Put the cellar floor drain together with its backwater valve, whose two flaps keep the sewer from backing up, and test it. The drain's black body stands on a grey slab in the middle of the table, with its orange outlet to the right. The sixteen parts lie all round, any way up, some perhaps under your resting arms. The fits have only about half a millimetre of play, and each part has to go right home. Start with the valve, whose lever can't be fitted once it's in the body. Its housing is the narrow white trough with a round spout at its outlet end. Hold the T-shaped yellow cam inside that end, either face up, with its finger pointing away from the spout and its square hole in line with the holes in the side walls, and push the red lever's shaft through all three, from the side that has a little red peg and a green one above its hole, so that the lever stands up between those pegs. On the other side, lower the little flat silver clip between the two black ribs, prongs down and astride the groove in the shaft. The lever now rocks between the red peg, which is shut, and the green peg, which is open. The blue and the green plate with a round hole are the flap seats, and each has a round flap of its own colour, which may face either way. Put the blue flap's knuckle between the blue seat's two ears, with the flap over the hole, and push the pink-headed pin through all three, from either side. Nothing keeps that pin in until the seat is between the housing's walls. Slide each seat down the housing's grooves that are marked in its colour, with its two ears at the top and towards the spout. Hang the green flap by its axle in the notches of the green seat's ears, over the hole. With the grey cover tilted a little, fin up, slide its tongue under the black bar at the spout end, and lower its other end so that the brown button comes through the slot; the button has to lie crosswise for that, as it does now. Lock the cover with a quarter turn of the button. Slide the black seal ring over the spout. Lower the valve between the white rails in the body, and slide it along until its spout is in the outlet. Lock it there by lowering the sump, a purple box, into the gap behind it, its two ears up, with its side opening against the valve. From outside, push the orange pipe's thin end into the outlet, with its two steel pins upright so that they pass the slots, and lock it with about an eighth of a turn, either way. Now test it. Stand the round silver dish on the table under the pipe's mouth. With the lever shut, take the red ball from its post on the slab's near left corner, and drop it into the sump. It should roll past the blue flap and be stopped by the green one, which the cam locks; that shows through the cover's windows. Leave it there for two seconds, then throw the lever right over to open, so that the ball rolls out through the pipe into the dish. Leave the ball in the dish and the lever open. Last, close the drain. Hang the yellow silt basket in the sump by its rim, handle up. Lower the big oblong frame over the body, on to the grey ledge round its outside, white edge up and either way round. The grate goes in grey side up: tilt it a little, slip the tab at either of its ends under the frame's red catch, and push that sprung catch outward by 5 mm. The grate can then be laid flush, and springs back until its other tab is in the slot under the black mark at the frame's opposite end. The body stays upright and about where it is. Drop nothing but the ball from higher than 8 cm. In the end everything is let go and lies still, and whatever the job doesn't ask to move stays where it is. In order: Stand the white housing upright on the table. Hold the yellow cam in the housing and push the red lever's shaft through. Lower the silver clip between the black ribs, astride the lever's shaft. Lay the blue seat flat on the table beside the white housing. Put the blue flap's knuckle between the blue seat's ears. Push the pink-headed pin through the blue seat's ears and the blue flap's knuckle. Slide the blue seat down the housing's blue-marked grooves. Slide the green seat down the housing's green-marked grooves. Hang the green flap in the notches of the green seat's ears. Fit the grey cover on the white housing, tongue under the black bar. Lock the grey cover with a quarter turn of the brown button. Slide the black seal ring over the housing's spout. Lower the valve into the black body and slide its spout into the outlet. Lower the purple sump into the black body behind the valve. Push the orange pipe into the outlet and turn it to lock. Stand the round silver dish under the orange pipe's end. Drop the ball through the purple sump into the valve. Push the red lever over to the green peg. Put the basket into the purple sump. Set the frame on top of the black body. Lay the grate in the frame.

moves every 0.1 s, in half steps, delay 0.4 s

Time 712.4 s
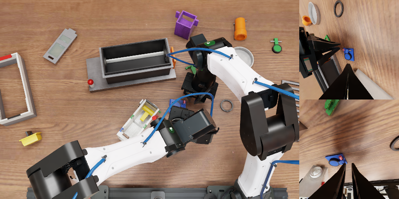C572 R539714318489597477593502464014 L528704303519583552479556420000

R508494509523474514500 L455422522505468481500
R506490509516480511500 L474430525507476480500
R505490507516478511500 L470434524509476480500
R504494509519478515500 L457440520505474483500
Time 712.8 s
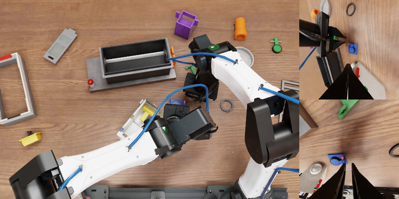C572 R539714320485598486596511475014 L523692302518583554495555417000

R505494507523474516500 L440436519505470483500
R503492508517480513500 L459450518505476485500
R503490506516478511500 L456456516506476487500
R503492508519476513500 L444464514502476489500
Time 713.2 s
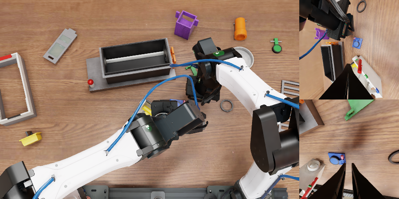C572 R539713320482598492598517487014 L516683303517581556509555417000

R505492507523474516500 L428458515504472487500
R503492508519480513500 L450468513504478489500
R503490504517478513500 L447478510502480489500
R503492506519476515500 L437488510501478492500
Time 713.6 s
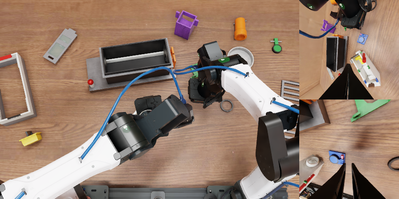C572 R539713320478597498597522497014 L508676303517579559522555420000

R505492505523474516500 L422482508500474490500
R503490506519480513500 L448486505501482492500
R501490504517478513500 L448492507501484492500
R501490506519476513500 L438498507499482492500
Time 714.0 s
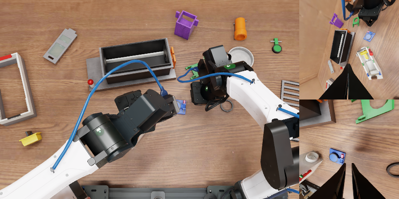C572 R540713319472596504595527511014 L497669305515576563537555425000

R503490504523474514500 L424492506500478490500
R501490504519480513500 L450494505499486492500
R501490504519478513500 L452498505499488492500
R503490506521476514500 L442504507499486492500
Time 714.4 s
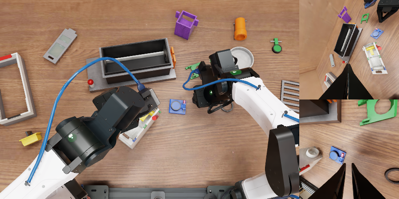C572 R541713319466594509592531523014 L485664306512574567550554432000

R505490503523474516500 L426500506500482490500
R501490504519478513500 L452498505499490494500
R498490502519476515500 L454502506499492494500
R499488504521474516500 L445504508501488492500
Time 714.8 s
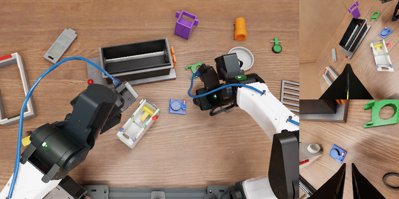C572 R541713319461591513588533535014 L474661306508571570562551440000

R502488502523474516500 L428506509502482489500
R500486502528470517500 L428500509506482487500
R500486502528468519500 L435500512507482484500
R500486502526470518500 L447502512506486487500
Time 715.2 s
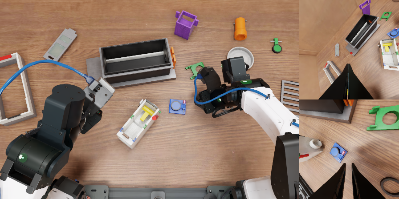C572 R542713318455588515582534546014 L462659306504569573572548450000

R498486502528470517500 L458506514506488487500
R498488502528470517500 L466506512506488487500
R498488500525472516500 L472506511506490489500
R498488502521476514500 L476506513506490489500
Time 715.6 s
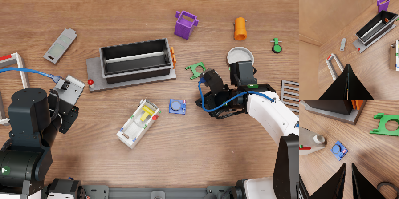C572 R543712317447583518573534559014 L447658306496565576583545466000

R496490503516484511500 L486506513503494493500
R500492502517482513500 L488508512504490491500
R502494500519478515500 L486508511508484488500
R502494502521476516500 L481510510510478486500
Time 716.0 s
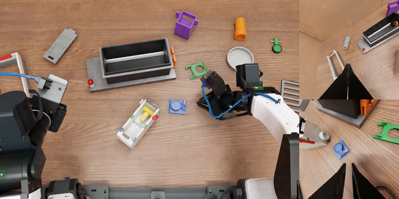C572 R543712317440578519563531571014 L440658307492562578588541477000

R500498498517478515500 L481508510506480489500
R499500496520474519500 L483506509501484494500
R501500496526468522500 L487506508499490496500
R501498494531462523500 L489506508500494498500
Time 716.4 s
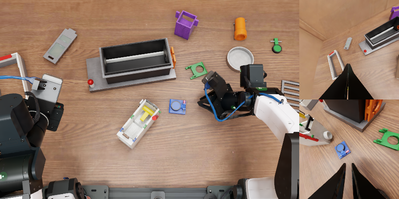C572 R544710317436574520557528577014 L439658307491559580590539482000

R499494494535458524500 L492504510
R498488502539456525500 L492504510
R499482516545458526500 L493506507
R500478522552458527500 L495506505
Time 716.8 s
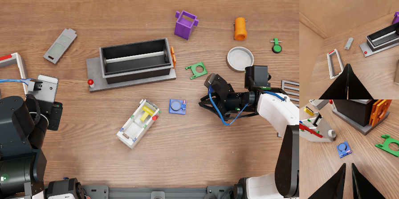C572 R544710317429568519546524586014 L438659307488557581593534489000

R500480522552458529500 L497504505
R500482524545470522500
R501486528537484515500
R502484524524494510500
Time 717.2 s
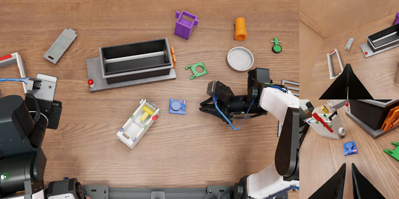C572 R544712313419558509523517596014 L437659308488557581594534490000

R504488522516498509500
R506488523512500508500
R506490521510502508500
R505494515505502505500
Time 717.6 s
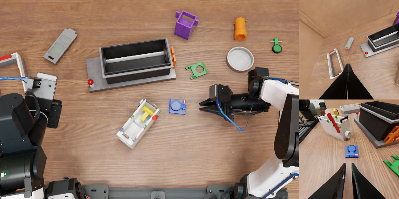C572 R544711313414551504507505600014 L437659308488557581594534490000

R501498508
R501500506
hold
hold
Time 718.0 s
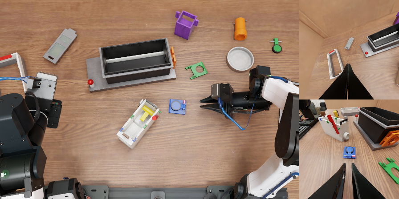C572 R544710315413548506506499600014 L437659308488557581594534490000

hold
hold
R494506501498502500540
R488512500498502500540
